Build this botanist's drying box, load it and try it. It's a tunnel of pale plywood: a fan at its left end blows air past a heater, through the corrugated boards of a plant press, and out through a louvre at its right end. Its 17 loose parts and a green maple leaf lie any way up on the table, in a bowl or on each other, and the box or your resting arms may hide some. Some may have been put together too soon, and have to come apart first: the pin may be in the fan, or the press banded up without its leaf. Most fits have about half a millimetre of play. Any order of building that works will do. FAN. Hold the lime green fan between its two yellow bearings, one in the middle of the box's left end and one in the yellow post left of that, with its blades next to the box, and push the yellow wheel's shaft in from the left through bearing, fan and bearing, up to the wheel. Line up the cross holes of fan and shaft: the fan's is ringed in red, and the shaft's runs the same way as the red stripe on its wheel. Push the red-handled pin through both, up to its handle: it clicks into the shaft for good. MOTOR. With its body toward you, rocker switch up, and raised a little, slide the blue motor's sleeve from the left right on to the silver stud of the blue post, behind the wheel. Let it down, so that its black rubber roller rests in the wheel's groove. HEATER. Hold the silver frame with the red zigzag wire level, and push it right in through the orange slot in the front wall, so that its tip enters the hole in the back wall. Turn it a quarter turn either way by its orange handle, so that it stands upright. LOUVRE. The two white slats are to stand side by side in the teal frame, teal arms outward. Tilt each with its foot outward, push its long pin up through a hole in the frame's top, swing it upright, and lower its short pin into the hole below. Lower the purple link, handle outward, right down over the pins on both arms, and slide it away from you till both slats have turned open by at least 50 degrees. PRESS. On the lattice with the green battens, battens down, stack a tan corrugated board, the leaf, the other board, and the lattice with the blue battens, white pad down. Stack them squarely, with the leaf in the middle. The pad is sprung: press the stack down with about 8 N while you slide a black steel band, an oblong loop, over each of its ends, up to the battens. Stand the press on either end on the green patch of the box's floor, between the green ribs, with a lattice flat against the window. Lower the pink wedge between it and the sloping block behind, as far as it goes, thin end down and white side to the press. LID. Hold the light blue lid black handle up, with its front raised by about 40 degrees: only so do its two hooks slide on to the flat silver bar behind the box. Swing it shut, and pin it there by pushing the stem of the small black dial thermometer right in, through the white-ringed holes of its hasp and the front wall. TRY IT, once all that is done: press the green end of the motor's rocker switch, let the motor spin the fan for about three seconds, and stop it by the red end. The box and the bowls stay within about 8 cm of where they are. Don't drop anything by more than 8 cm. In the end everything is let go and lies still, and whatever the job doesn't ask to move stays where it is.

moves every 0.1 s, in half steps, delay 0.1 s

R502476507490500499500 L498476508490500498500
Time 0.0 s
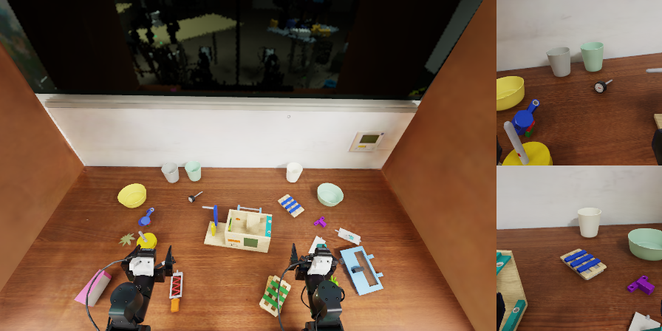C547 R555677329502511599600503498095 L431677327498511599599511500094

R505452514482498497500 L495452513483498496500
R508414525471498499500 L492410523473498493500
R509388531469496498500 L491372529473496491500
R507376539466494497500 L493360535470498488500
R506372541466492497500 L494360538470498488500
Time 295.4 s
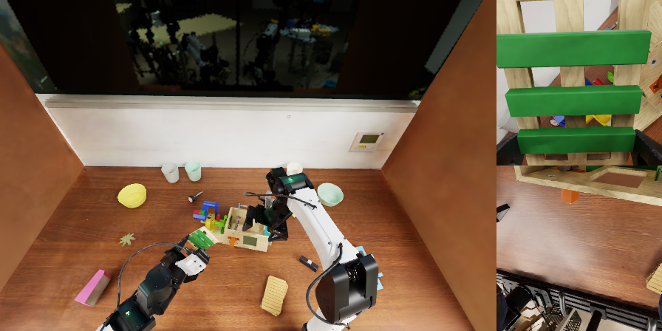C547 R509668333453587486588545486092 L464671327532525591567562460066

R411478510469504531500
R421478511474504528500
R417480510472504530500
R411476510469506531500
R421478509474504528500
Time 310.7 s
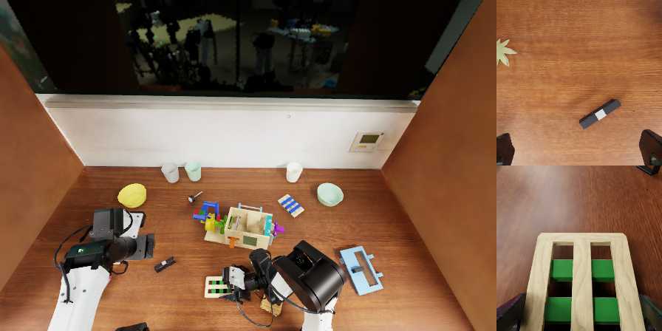C547 R483717307411546498496498600066 L422672326498587549600501503079

R504520499
R505518497
R504514499
R504514499
R504516499
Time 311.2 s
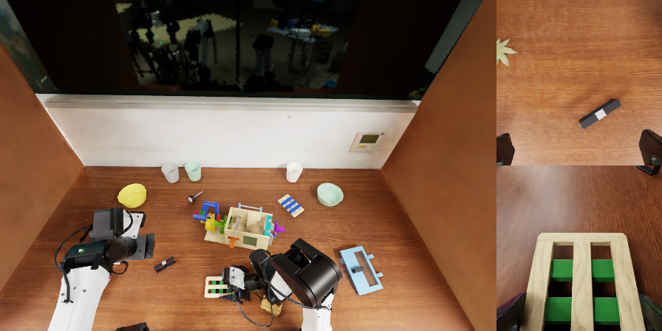C547 R483718307411545498496498600066 L422673326498587549600501503079

R504516499
R504510501
R504508501
R504506501
R502506500
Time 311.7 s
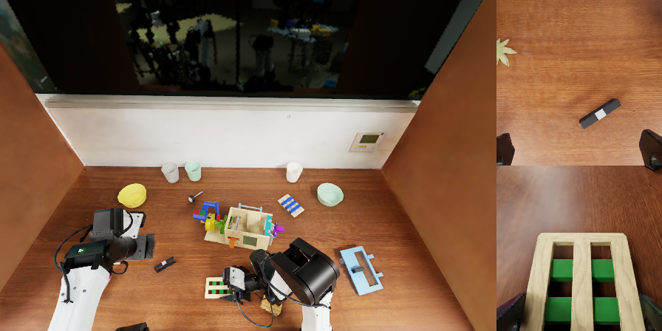C547 R483719306411545497496499600066 L422673326498587549600501503079

R501506502
R501506502
R501506502
R501506502
R500502502500500500500
R500500502
R500500502502500500515
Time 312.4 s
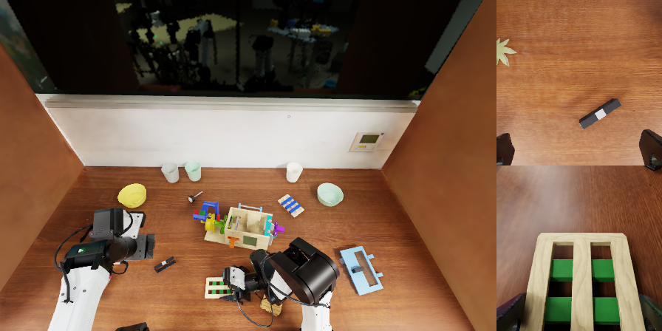C547 R483719306411545496496500600066 L422673326498587549600501503079

R500500502502500500515
R499498504502500500509
R499498504
R499498504
R499498504
R499498504
R499498504
R499498504
R499498504
R499498504
R499498504
R499496504
R500498502
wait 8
R518496492498500500500 L486508515497508503500
R537494483497500497500 L470516529494516507500
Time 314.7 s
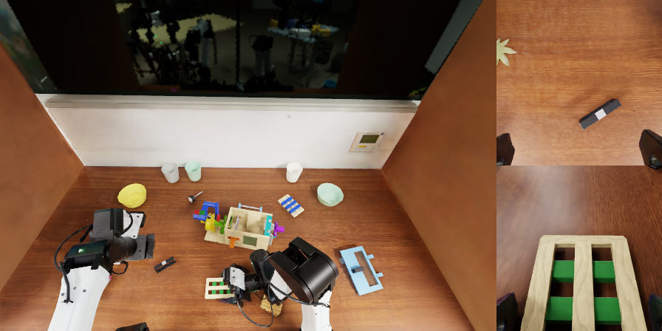C547 R483719306411545496496500600079 L421673326498587549600501503079

R546484483495502497500 L456530544488526507500
R542474480497502497500 L451532554485534509500
R529472483498500501500 L460516550492532508500
R517468484496504501500 L457510555495534511495
R511472480488512497500 L452512558493534513495
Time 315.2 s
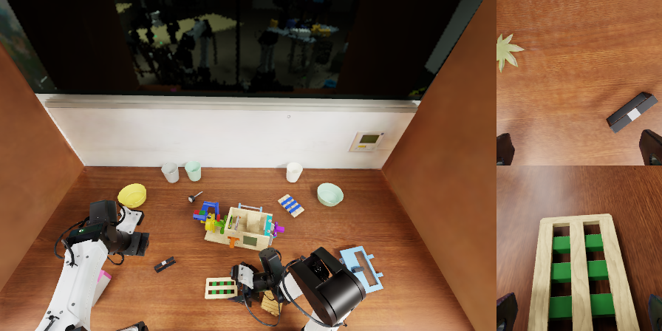C547 R491715307413550501503503600079 L412682332500593536599504489077

R509474480487514495500 L450516557493532513500
R506468491483522494500 L447522554489534512500
R503464497481526493500 L440524555486536513500
R500462502485524496500 L444522550486532513500
R500460506485526496506 L442528547484532513500
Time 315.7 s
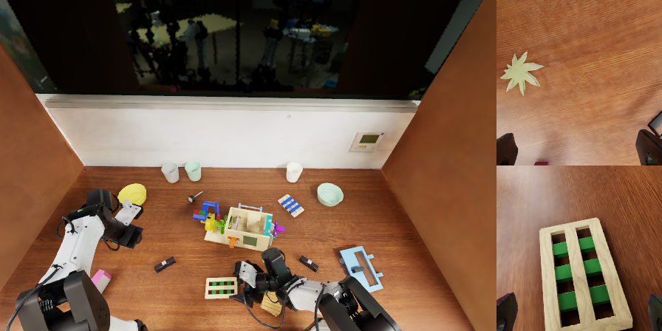C547 R494709307417555509517509598079 L402689340501596526596506472075

R502458507483528496506 L440528551484534514500
R497452512486526498500 L441526551486530513500
R501452511486528497500 L440530549484532514500
R509458504483530496500 L435530552484532514500
R507462504486526497500 L443526545488528514500
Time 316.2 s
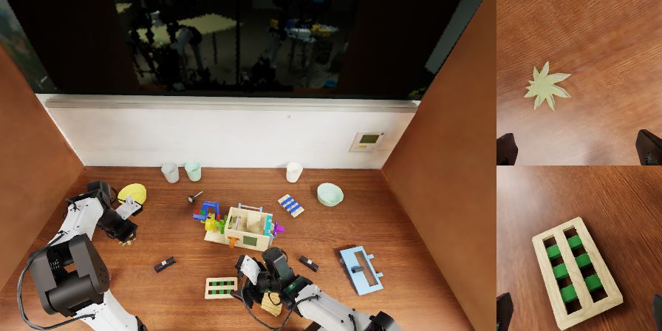C547 R497703307424562518536518592085 L392696348500599514588506453075

R509460506485530496500 L450526541489524512500
R516460502481534493500 L457522540489522510500
R524456504479538493505 L474538522489516503500
R525454506481542493505 L491558496486510498500
R527458509481542493500 L499552487486506497500
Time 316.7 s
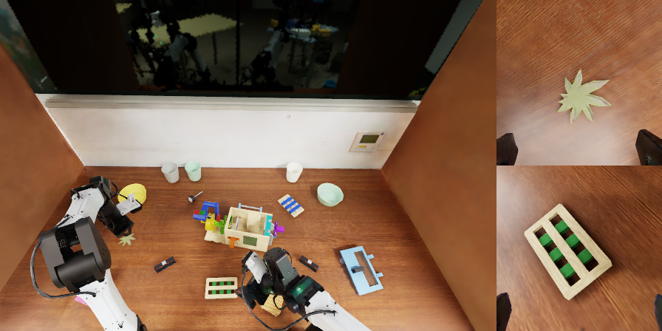C547 R505697306437573525560525576089 L385703353498600505580504440075

R529462507479544493500 L501548488486502497500
R531466508479544493500 L499536496490500498500
R533468508479546493500 L499526498494500499500
R533472508480546491500 L498518500
R533476508480546491500 L498516500
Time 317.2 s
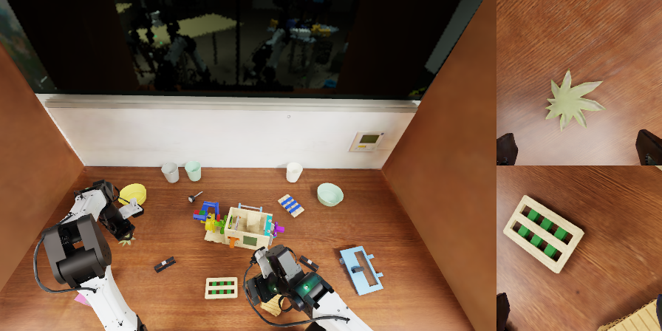C547 R513693305453584528581528551089 L386707352500600501580501439075

R532482510480546491505 L498516500
R531488508480546491505 L498516500
R531496510478546488500 L498516500
R531502510476548488500 L498510500
R529506509476548488500 L498504500
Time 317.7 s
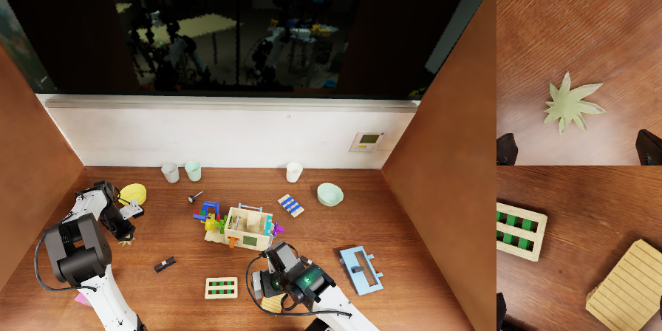C547 R520692305469592525594525525093 L386709352500600500580500439075

R525508506478548488500
R521514507478548488500
R519518507479548486500
R513524505477548486500
R509530504478546488500
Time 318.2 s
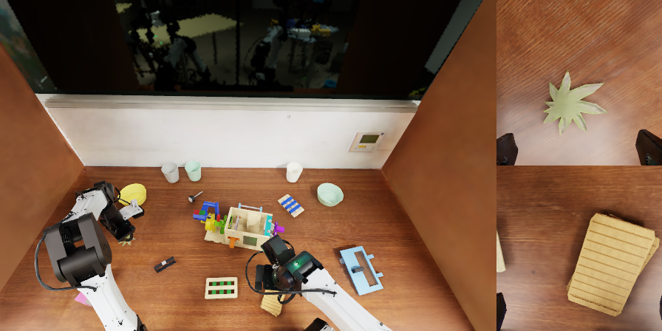C547 R526696305487598514599514494093 L385709352500600499580500439075

R500528506484540492500
R496524507487534495500
R497518503493522496500
R498516500494514499500
R499514496496508499500
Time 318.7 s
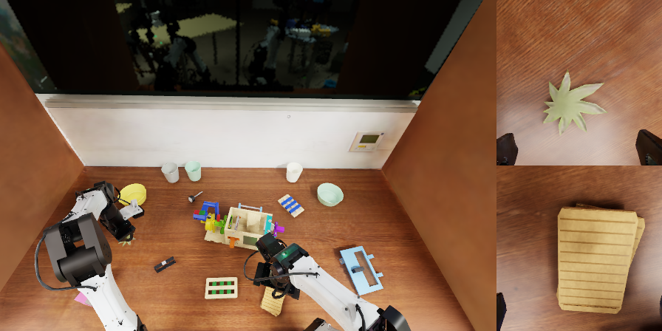C547 R528702304497600504596504472093 L385709352500600499580500439075

R502516492494504499500
R505520489495504497500
R506524485493502496500
R509526482493502496500
R509524482493502496500
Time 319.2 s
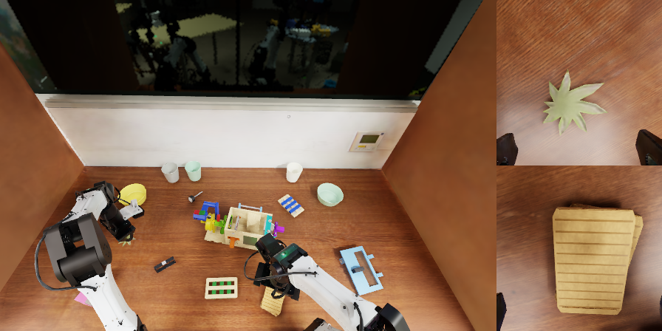C547 R529704303498600502595502470093 L385709352500600499580500439075

R506520485495500497500
R502514490
R502512492
R500512492
R500512492
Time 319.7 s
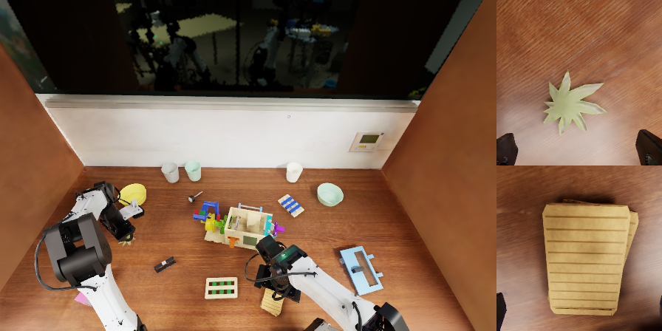C547 R529705303499600502595501470093 L385709352500600499580500439075

R500510494
R501506496
R499504498
hold
hold
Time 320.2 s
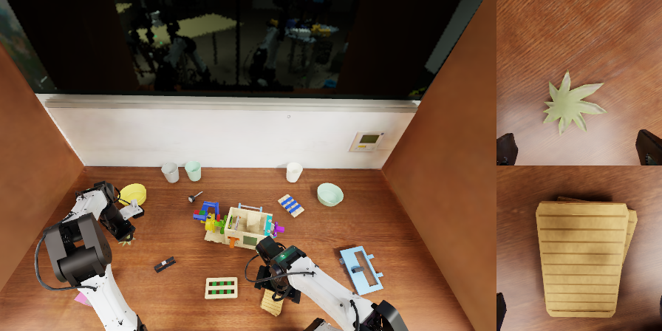C547 R530706302500600500595500469093 L385709352500600499580500439075

R499516496498500501500
R500530494496500499500
R502538492
R500534494
R499528496
